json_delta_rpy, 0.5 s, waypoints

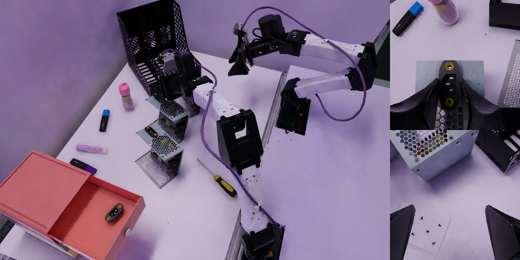R 266 -278 188, 87 28 -40, 24 -96 -13, 82. L 468 -64 165, 83 -23 -50, -40 -88 -25, 24. Camera 84 595 942, 21 -57 -80, -94 -35 0

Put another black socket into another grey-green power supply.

{"right": {"rotation": {"roll": 0.0, "pitch": -0.1, "yaw": 0.0}}, "left": {"position": {"x": 0.8, "y": 1.6, "z": -3.1}, "rotation": {"roll": -0.2, "pitch": 0.5, "yaw": -0.1}, "grip": 0.24}}
